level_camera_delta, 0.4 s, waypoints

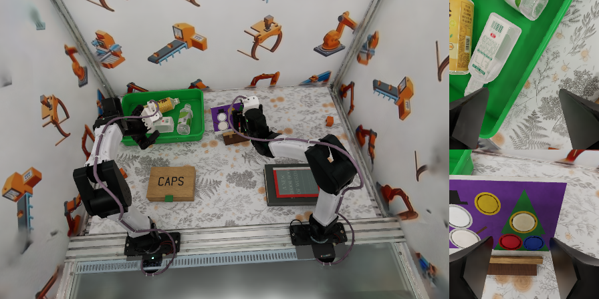R 62 810 655, -23 29 93, 97 -2 24, 69. L -327 800 582, 43 70 57, 54 31 -78, 87. Camera 950, -2 85 52, 100 2 0

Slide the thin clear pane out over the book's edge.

R506483484501504502501 L500500500500500500501
